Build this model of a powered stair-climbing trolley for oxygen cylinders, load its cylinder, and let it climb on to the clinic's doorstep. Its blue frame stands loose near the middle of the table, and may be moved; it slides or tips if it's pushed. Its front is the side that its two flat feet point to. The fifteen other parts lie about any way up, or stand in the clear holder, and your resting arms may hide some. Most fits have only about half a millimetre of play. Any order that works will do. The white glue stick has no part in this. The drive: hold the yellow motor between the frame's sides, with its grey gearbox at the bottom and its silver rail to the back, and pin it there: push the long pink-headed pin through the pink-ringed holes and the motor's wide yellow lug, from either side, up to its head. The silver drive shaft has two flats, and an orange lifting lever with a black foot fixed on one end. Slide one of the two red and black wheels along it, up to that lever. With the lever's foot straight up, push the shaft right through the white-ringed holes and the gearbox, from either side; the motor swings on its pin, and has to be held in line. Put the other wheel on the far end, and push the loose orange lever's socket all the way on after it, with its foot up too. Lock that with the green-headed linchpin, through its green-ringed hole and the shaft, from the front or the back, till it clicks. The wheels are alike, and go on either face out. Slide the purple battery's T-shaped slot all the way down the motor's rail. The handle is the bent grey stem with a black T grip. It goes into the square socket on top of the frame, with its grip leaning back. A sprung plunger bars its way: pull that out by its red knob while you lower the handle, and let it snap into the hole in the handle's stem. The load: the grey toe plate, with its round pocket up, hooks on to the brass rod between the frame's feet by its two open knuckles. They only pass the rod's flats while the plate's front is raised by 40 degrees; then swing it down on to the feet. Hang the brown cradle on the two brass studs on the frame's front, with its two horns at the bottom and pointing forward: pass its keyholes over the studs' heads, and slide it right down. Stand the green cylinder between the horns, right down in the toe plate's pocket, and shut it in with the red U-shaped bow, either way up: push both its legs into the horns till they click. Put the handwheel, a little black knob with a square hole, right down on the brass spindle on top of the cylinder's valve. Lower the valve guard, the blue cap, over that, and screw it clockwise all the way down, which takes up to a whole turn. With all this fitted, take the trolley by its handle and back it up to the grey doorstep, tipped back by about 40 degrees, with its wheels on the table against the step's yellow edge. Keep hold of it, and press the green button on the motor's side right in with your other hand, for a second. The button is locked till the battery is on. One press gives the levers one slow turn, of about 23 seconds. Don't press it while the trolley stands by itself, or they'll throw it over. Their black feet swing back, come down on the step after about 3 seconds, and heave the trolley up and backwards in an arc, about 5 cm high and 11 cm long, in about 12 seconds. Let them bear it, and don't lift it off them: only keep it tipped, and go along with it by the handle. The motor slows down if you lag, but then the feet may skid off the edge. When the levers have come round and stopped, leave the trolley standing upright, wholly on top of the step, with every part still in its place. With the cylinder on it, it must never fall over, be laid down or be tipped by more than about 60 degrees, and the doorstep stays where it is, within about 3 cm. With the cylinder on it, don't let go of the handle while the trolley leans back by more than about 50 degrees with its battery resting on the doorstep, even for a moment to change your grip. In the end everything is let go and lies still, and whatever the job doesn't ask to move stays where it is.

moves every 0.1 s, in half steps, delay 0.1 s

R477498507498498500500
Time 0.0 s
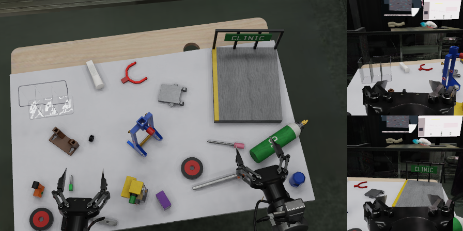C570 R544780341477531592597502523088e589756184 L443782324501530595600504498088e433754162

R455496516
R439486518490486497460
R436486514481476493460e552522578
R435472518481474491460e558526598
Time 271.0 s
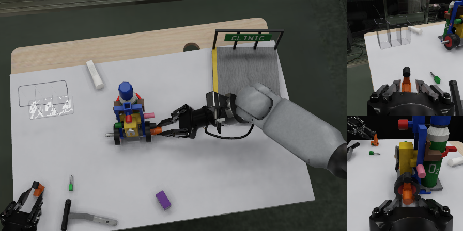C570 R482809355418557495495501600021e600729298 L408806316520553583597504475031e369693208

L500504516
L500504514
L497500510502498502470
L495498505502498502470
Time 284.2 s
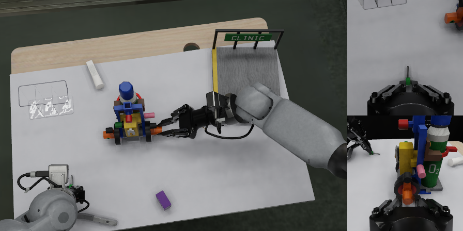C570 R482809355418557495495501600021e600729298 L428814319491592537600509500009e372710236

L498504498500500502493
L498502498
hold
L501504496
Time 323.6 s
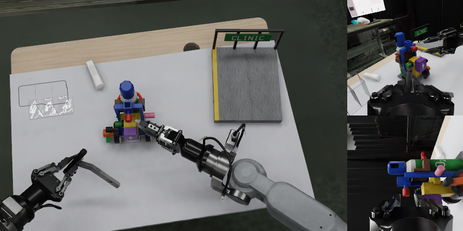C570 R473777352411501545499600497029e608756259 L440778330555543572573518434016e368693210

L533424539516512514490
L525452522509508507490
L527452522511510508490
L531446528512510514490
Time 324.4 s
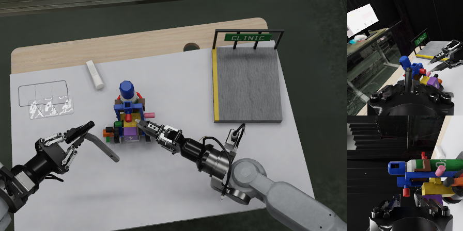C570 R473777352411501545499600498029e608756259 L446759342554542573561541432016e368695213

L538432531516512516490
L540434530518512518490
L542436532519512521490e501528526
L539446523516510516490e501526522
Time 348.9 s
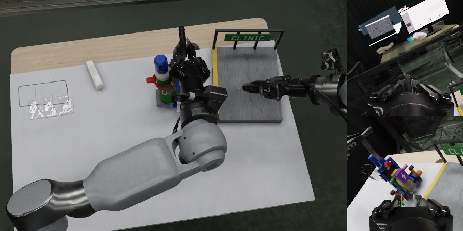C570 R539779376418552524556562554025e630707276 L505747394489525596589545498015e429738288

L506490515e494452527
L504488517
L500490516
L504494515500500500490e502468518
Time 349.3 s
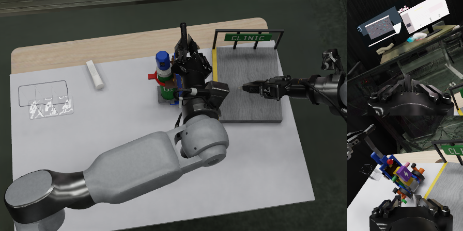C570 R539779376418552524556562554025e630707276 L505747396489525596589545498015e429732292

L508494515e501460522
L506492515
L506494513
L506496515
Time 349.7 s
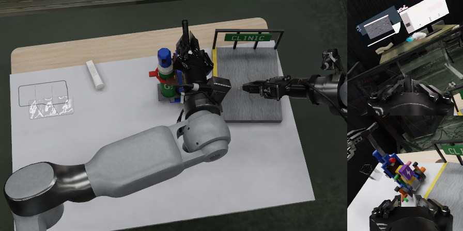C570 R539779376418552524556562554025e630707276 L507747399489525596589545498015e430727295

L504496515e504468515
L504498515e502464516
L506498515500502502490
L504500513
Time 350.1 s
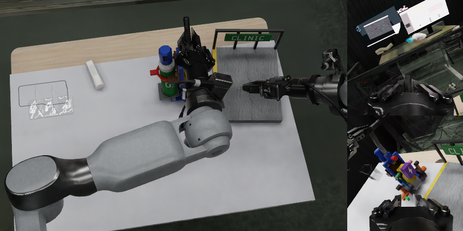C570 R539779376418552524556562554025e630707276 L508747401490525596590545498015e431724297

L504502503502500502490
L507504495504502503490
L505504493e499486506
L506506489502502502490e497486506
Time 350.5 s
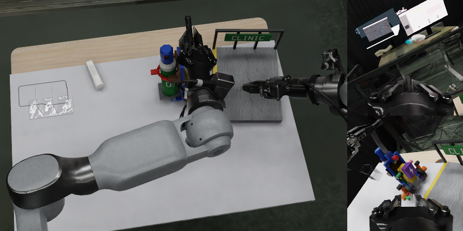C570 R539779376418552524556562554025e630707276 L509747401491523597589545498015e431723297

L504506488504502503490
L504506488
L502508488502500502490
L504510486504502503490
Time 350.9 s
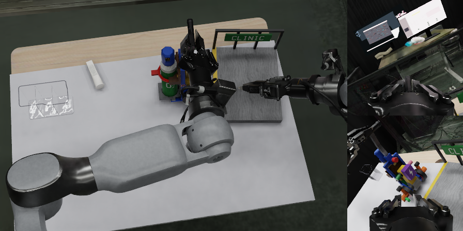C570 R539779376418552524556562554025e630707276 L510747399491521597589546498015e431722297

L504510488
L504512488502502502490
L504512486
L502512486502502502490
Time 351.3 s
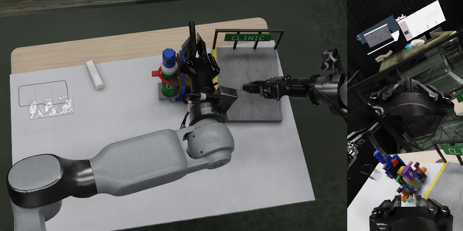C570 R539779376418552524556562554025e630707276 L511747396492518598588548498015e430723297

L504514486
L504514484502502502490
L506514487
L503514490
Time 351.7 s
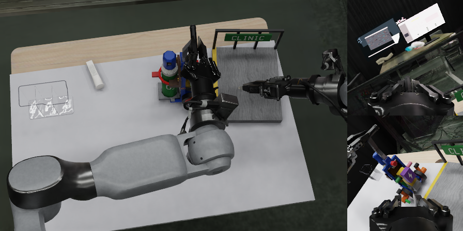C570 R539779376418552524556562554025e630707276 L512748394493515599587549499015e430724297

L503514494e499514494
L503514496e499514494
L503514496
L502514498
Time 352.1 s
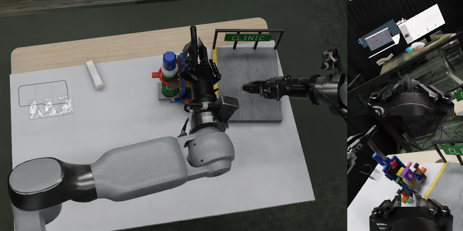C570 R539779376418552524556562554025e630707276 L512748394493515599587549499015e430725296

L500514498
L500514498
L503514496
L503514496
L503514496
L500514498
L500514498
L502512498
L502512498
L500512498
L500512498
L502512498
L502512498
L500512498
L500512498
L502512498
L502512498
L500512498
L500512498
L500512498
L502512498498502500528
L502512498498502500528
L498510498500500502523
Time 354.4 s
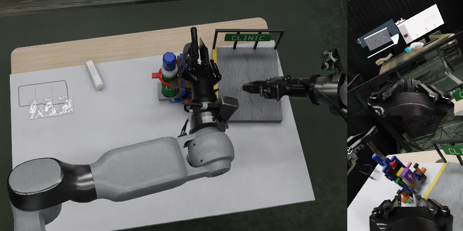C570 R539779376418552524556562554025e630707276 L512749394494516599588548498035e430725296

L498506498500500502507
L498506498
L498506500
L498506500
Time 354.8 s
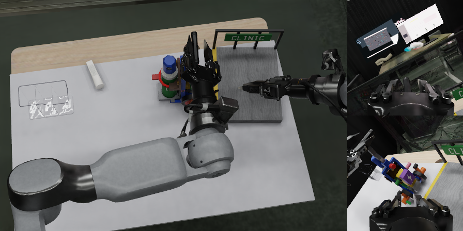C570 R539779376418552524556562554025e631707276 L512749394494515599587549498041e430726296

L498506500
R484494502500502502500 L499500474
R469486504501506504500 L501494446
R464484499503514508516 L513488429494504497500
R469488492505522511516 L518484428490508497500e478516485
R480496487503518508511 L511482447492508497500e480510487
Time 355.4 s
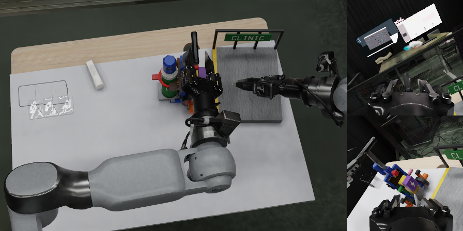C570 R535776378419548535559564549038e632707274 L513746382495518598587549495041e426726294

R468490484505518509500 L500502456482514496500
R463484491511526511500 L490516456473520494500
R454484480512526514500 L479516461471520494500
R453484476514524514500 L476520467471518494500e429440487
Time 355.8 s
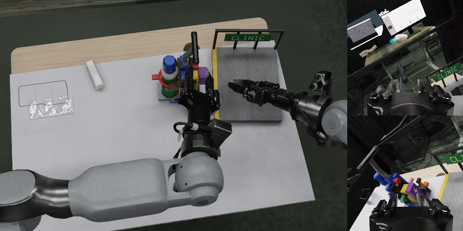C570 R530774377424538553563565542040e634708269 L512749372508536593587543476041e416723290

R451478477518524515500 L469528474471516492500e429428485
R446480479520524513500 L464530479471516494500
R442480478521522511500 L460540483469514494500
R442480478521520509500 L457538486471514490500e436442465
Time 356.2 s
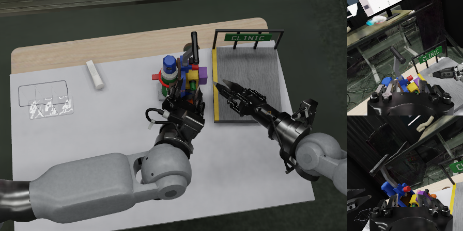C570 R522768375434522572565564541040e633713269 L506758367522556580585530456041e402713285

R446478485519522507500 L453540490471514488500e438434464
R445476489520524505500 L446542495471512490500
R446472495518526500500 L444546499471512488500
R451472502513528496500e448576523 L442548498472514486500
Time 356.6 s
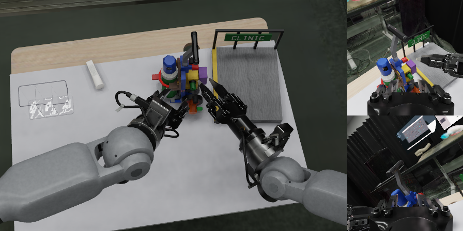C570 R513763375450509586572558537040e626724274 L499766363538568562580510441041e391704277

R463474507507524493500e454570512 L433550503485506492500e466462465
R476476511501520494500 L432548507e475464475
R486478514499518494500 L444548497498500502500
R485480510501512496500 L458534498
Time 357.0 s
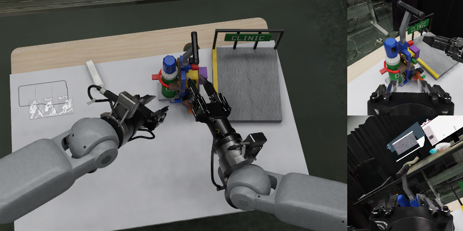C570 R508759377465509593581553525040e617734278 L488775363543571556578503438041e385699271

R488480517495514493500e466532510 L477516503
R493482525489518490500e462532515 L492508501e501480504
R491474521491516495500 Le503474508
R496480518493510495500
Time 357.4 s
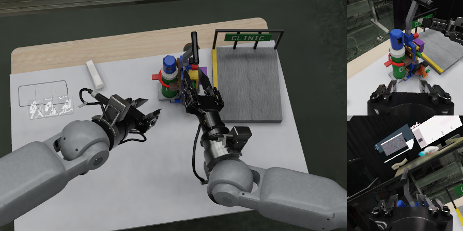C570 R507757381477517596587549512040e611738282 L485778363542571556578502438041e384698269

R498484516492508497500
R500486516492506497500
R498488514494506497500 Le505480509
R502488514495506495500 Le505478509
